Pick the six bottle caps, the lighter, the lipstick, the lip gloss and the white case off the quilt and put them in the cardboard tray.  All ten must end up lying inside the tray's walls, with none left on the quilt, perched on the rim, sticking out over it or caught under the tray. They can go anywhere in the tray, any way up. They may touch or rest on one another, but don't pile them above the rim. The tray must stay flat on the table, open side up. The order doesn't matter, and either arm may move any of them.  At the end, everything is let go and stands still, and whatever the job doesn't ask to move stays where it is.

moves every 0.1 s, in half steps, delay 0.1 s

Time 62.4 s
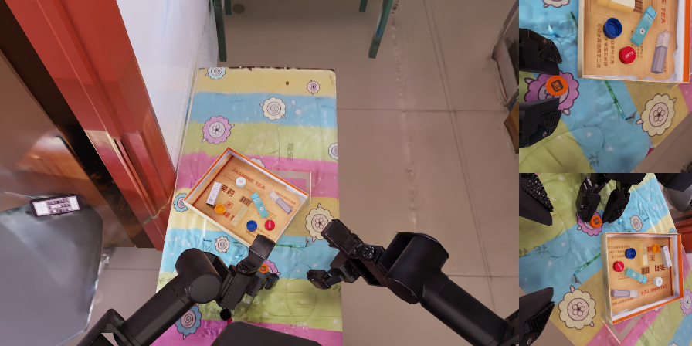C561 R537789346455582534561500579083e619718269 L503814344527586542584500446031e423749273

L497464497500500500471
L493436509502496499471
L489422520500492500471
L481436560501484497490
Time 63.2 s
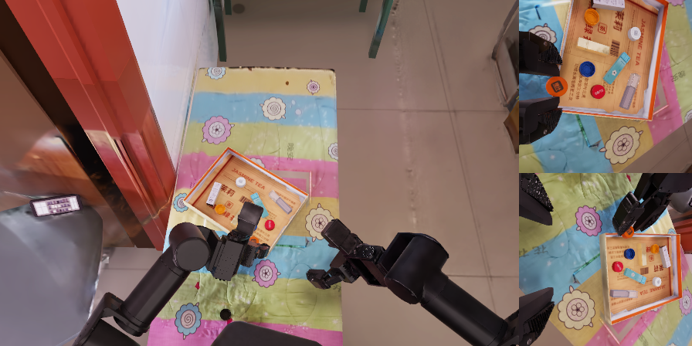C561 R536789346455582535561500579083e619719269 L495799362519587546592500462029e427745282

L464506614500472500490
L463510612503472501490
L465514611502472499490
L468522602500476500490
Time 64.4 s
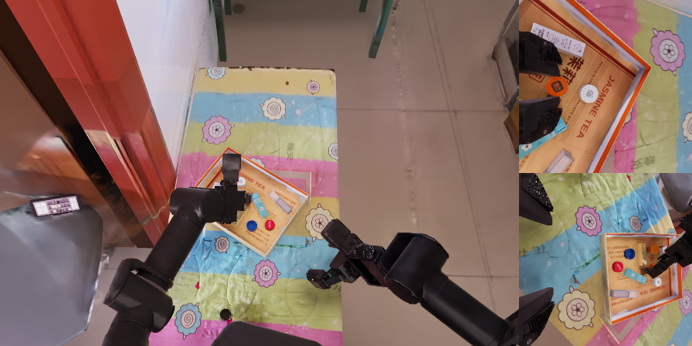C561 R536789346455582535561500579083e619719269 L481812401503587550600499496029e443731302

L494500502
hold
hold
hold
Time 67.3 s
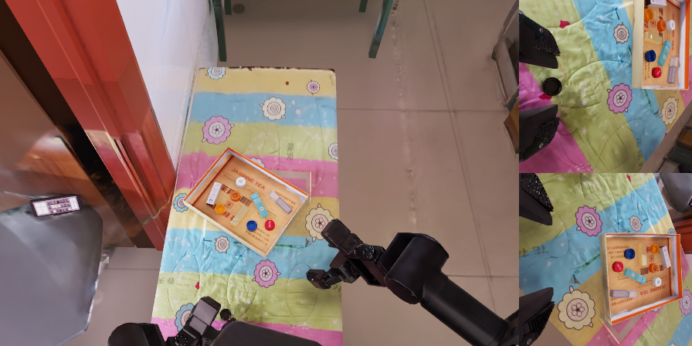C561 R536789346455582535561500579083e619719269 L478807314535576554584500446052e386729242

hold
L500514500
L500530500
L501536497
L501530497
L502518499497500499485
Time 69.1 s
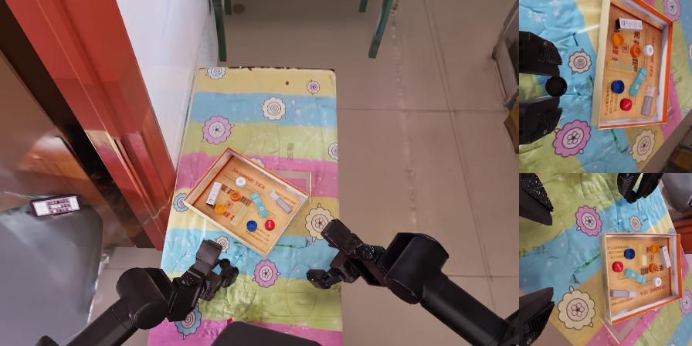C561 R536789346455582535561500579083e619719269 L476803349530577556589500454029e399740259

L496484644502490499490
L495490642503490501490
L497492642502490499490
L496498640500490500490
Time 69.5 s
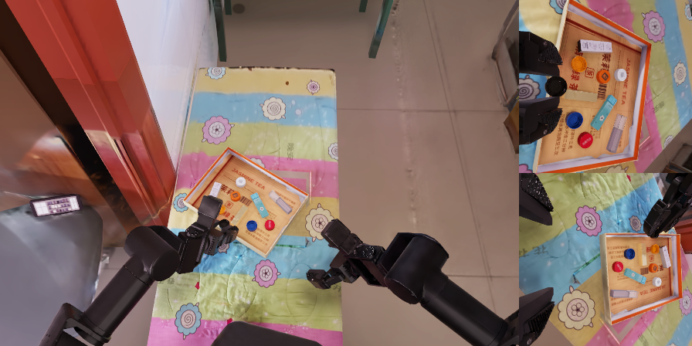C561 R536789346455582535561500579083e619719269 L475802377526577559592500460029e411740277

L495502642503490501490
L499508634503490501490e585464586
L497516626500490500490
L499518593500492500490
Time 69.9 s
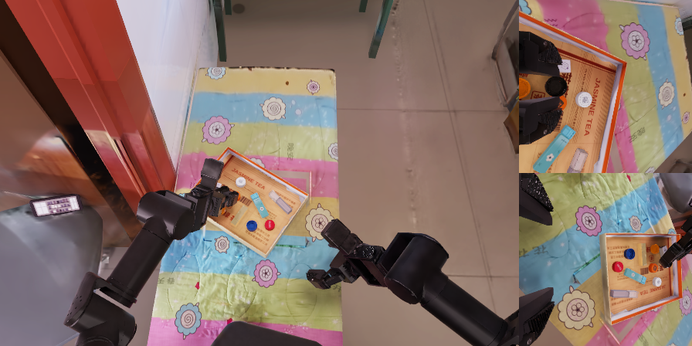C561 R536789346455582535561500579083e619719269 L473805404522577561594500467029e426734294

L497518566
L500520532
L500516515
L500506506
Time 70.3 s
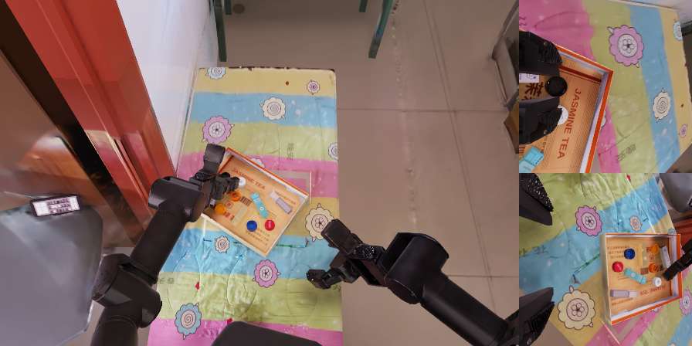C561 R536789346455582535561500579083e619719269 L473809416520577561595500469029e437728303

hold
L503498501
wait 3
L503498501500500500515
L503496501500500500515
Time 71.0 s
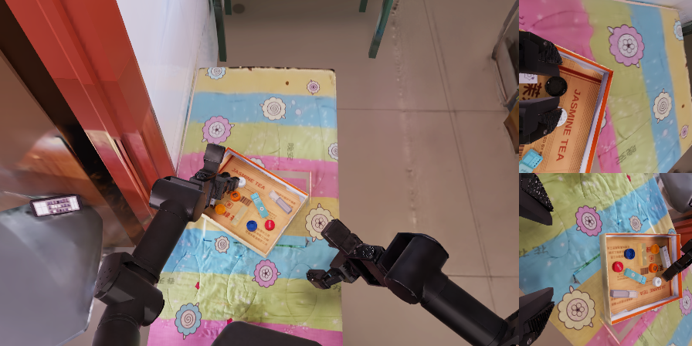C561 R536789346455582535561500579083e619719269 L473809416520577561595500469029e438727304

L496486484498498501513
L490476470498498501506
L474468431497500499500
L462464397494500500500
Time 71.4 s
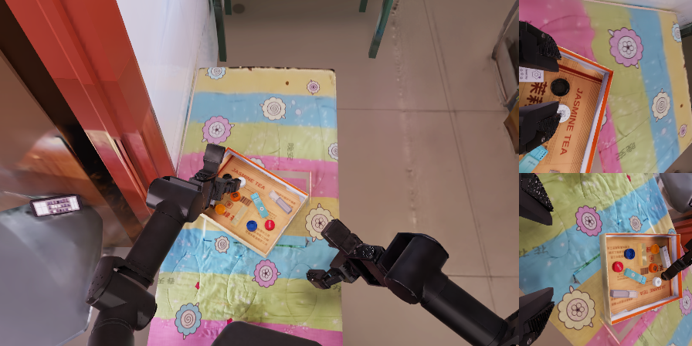C561 R536789346455582535561500579083e619719269 L472805412519577561595501470042e432730300

L455466378492500501500
L457466377494500500500
L458472385494500500500
L461476393494500500500
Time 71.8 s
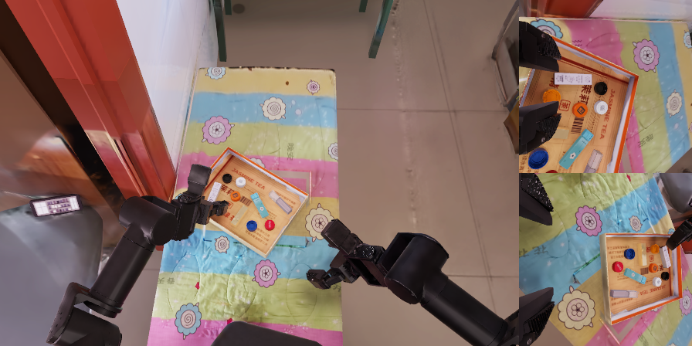C561 R536789346455582535561500579083e619719269 L465798391517580558595501470043e417737287

L472484425
L480492452
L490496476
L494500491
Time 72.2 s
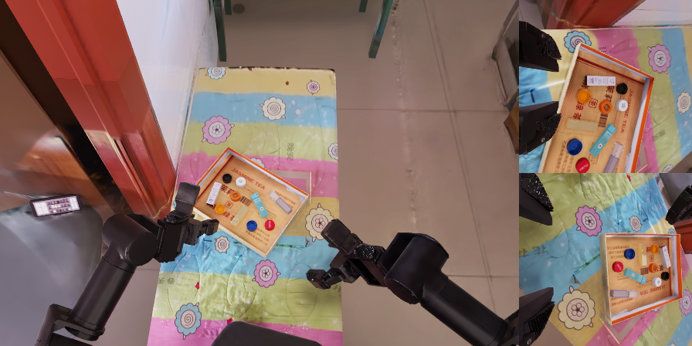C561 R536789346455582535561500579083e619719269 L459794375517581555595500470043e408740275

hold
hold
hold
hold
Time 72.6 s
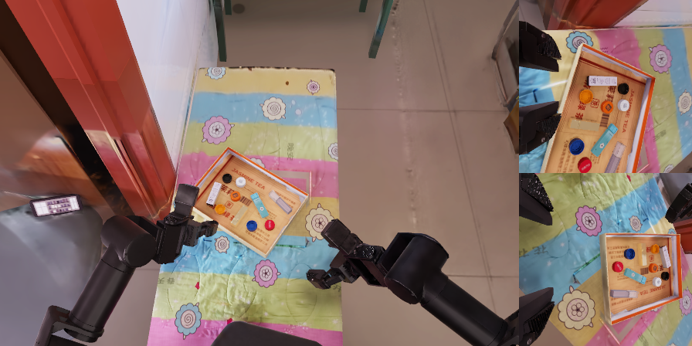C561 R536789346455582535561500579083e619719269 L459794374517581555595500470043e408740275

hold
hold
hold
hold
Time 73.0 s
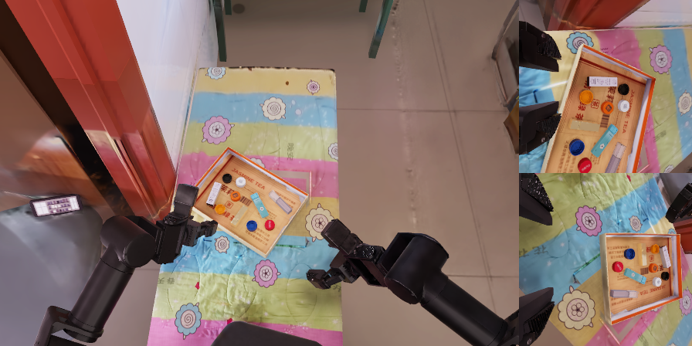C561 R536789346455582535561500579083e619719269 L459794374517581555595500470043e408740274

hold
hold
hold
hold
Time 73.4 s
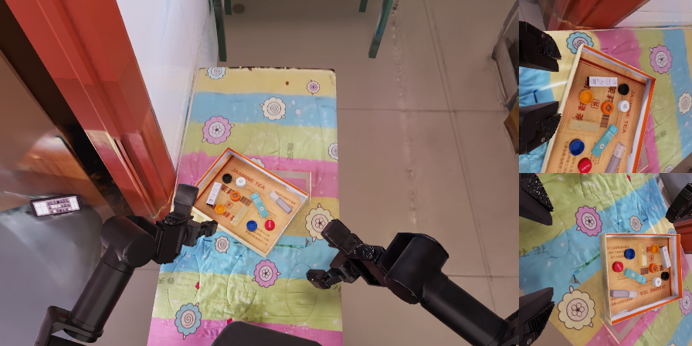C561 R536789346455582535561500579083e619719269 L459794374517581555595500470043e408740274

done
